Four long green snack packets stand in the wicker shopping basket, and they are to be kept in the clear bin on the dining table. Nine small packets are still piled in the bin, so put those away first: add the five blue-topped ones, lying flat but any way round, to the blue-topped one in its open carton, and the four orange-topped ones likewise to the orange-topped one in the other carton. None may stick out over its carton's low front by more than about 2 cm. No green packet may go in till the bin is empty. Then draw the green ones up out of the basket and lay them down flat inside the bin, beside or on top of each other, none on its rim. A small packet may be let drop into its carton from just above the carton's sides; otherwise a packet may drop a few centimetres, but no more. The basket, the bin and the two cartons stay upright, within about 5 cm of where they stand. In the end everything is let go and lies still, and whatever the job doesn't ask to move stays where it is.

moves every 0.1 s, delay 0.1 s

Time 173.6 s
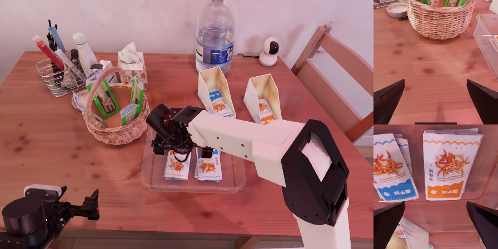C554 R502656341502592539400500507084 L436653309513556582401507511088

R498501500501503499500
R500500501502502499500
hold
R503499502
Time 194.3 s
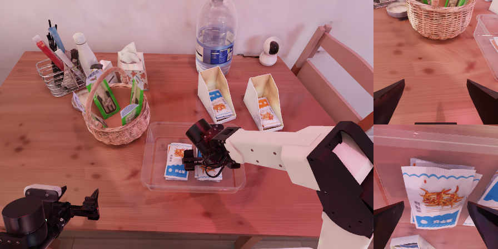C554 R521669337498593536400500493080 L436653309513556582401507511088

R501501500500500499477
R501501500500500499483
R501492500500500499483
R501483500500501499483
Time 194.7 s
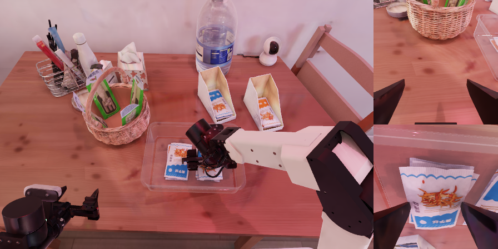C554 R521669337498593536400500493068 L436653309513556582401507511088

R502470503
R504462506
R507461506
R507464505
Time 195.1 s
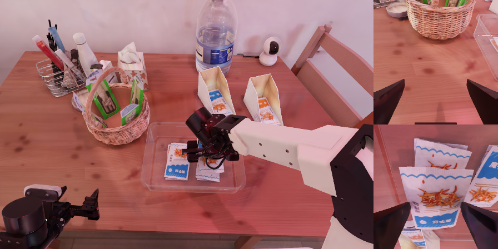C554 R522657339498593537400500495068 L436653309513556582401507511088

R505479502
R503493499
R501500498
R500500500
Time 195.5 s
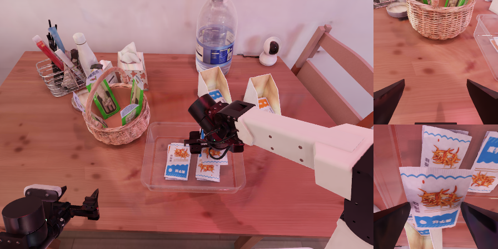C554 R523650340499593537400501495068 L436653309513556582401507511088

hold
hold
R503497514500496501490
R506494528501494501490
R507492536502493501490
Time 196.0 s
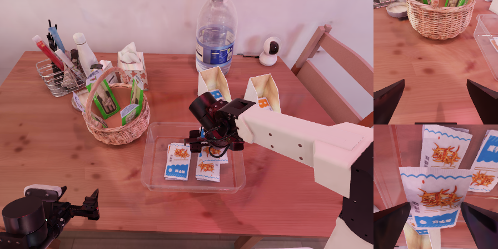C554 R523649343498593537400500492068 L436653309513556582401507511088

R506492537503492501490
R504492536503491501490
R505492537503492501490
R505493537503492501490
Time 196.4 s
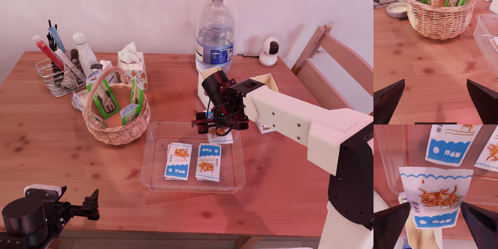C554 R527646357494592539401500485068 L436653309513556582401507511088

R505493536502492501490
R505493535502491501490
R505494535502491500490
R504495535502492500490
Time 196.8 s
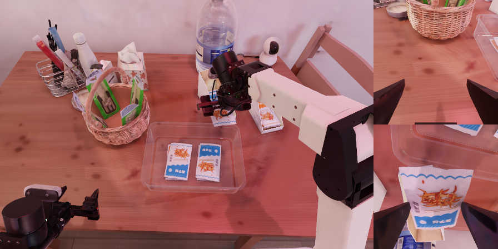C554 R530643372490590542403500477068 L436653309513556582401507511088

R504496534501492501490
R503496533501492501490
R503497532501492501490
R501499527501493501490
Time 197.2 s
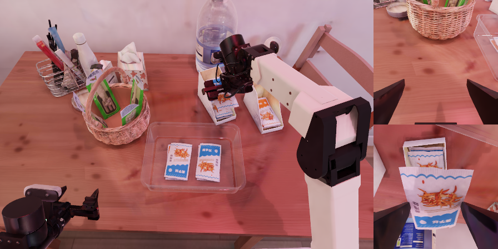C554 R532641386486589544405500469068 L436653309513556582401507511088

R500501524501493501490
R497502520500494501490
R496503516500495501490
R497509508499497500490
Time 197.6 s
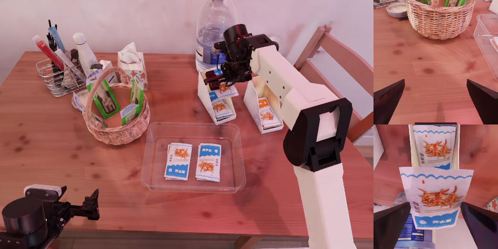C554 R532640395482587545407500463068 L436653309513556582401507511088

R497513504
R498516502
R498518502
R498516502
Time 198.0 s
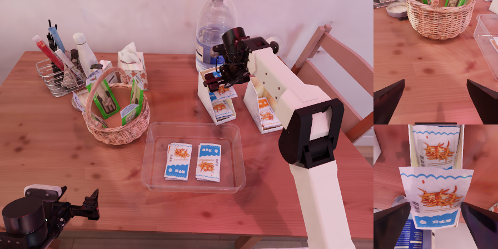C554 R532645396482588543408500462068 L436653309513556582401507511088

R497511503
R497504503502499502514
R497500502502499502512
R497498502501499501509
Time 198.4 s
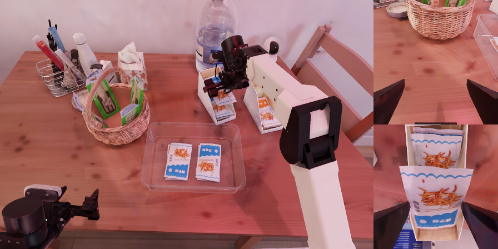C554 R532650396482588543408500462074 L436653309513556582401507511088

R497498501
R500494496
R502491490
R504478484
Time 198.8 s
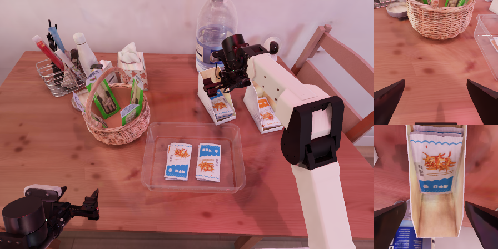C554 R533648396482588544408500462079 L436653309513556582401507511088

R506468481
R504478488
R502494495
R500505498
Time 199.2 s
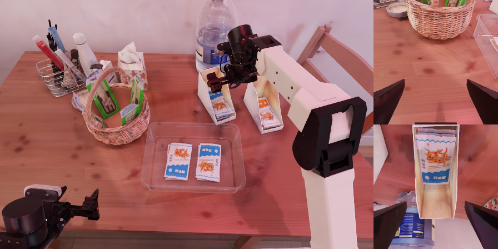C554 R534638391482587545408501462079 L436653309513556582401507511088

R499504499
R499503500
R499502500
R499502500
R499502500
R499502500
R499502500
R499502500
R498502500
R499502500
R499502500
R498502500
R498502501
R499502501
R499502500
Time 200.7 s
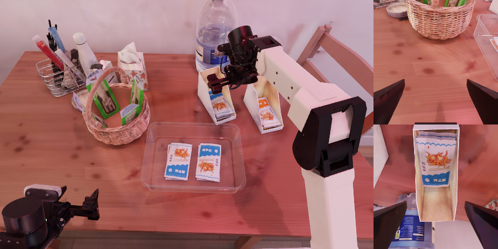C554 R535639390482588544408500462079 L436653309513556582401507511088

hold
hold
hold
hold
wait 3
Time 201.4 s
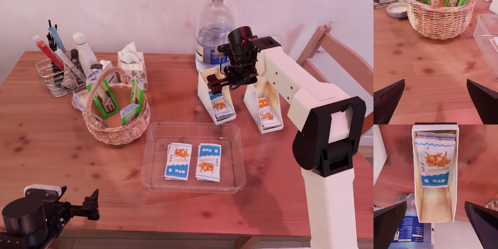C554 R534639390481588544408500461079 L436653309513556582401507511088

R492504489499503500500
R484508478498506500500
R478507473498509500500
R478506474499510500500
R482507474499511500505
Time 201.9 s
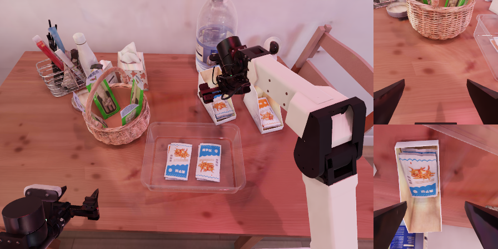C554 R527643380485590542405499468079 L436653309513556582401507511088

R482508474498511500505
R481507474498512500505
R481508474498512499500
R482508473498511499500
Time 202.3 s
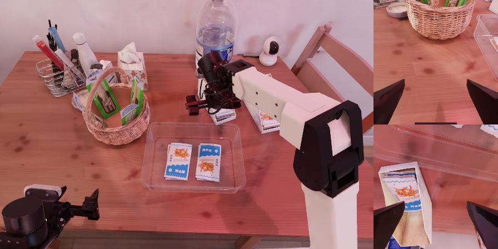C554 R519647370490591540402498479086 L436653309513556582401507511088

R483509473498511499500
R484509473498512499500
R484509472498512499500
R485509472498511498500
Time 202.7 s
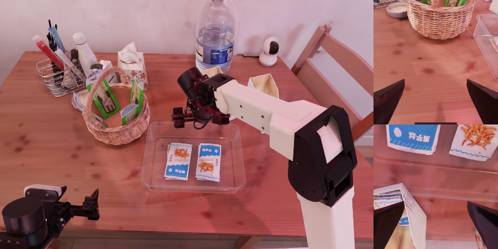C554 R511651359495592538400498490086 L436653309513556582401507511088

R485509473498511498500
R487509475498511498500
R489510478498510498500
R495507486499507498500
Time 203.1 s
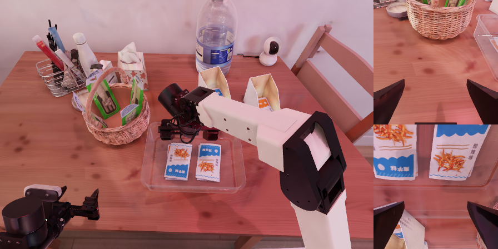C554 R504654351499593535400499500086 L436653309513556582401507511088

R497505490499506498500
R498505491500506498500
R496505490500505498500
R498503492500504498500
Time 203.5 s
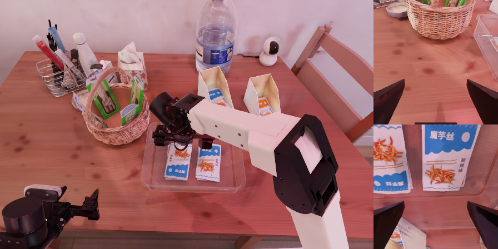C554 R501656347500594534400498506086 L436653309513556582401507511088

R500504494500503498500
R501504495500503498500
R500504495500503497500
R500505495500503497500
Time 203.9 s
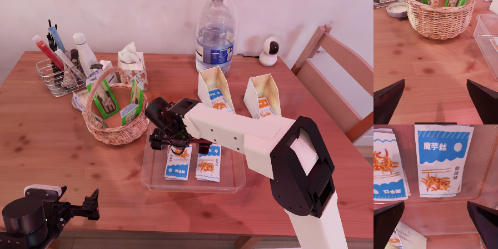C554 R500658344501594533400498508086 L436653309513556582401507511088

R500504495500503498500
R501502497501503498500
R502501499501502498500
R503500500501502498500
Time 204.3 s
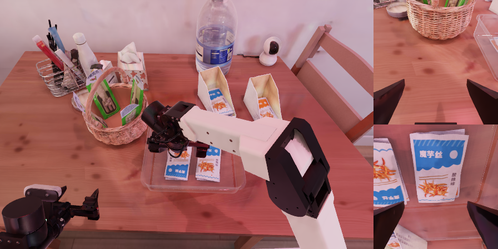C554 R498659343502595532401499510086 L436653309513556582401507511088

R504500500
R504500500
R504500500
R504500500
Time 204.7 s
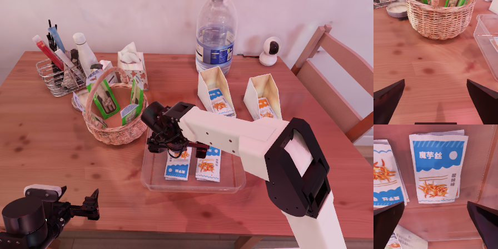C554 R498659342502595532401499511086 L436653309513556582401507511088

R504500500
R503499500
hold
hold
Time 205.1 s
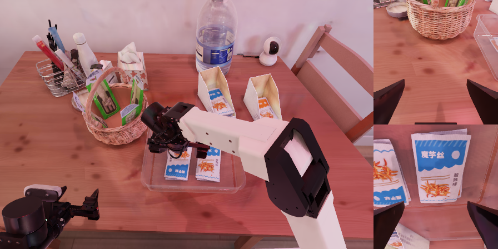C554 R499659343504594533401500512086 L436653309513556582401507511088

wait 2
R497507495
R494514491
R494520491
R496522496
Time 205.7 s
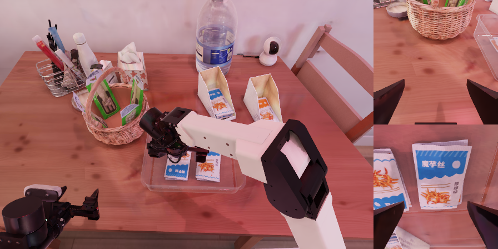C554 R499662340505594532401501512086 L436653309513556582401507511088

R498520500
R498517502
R498512502
R499508501
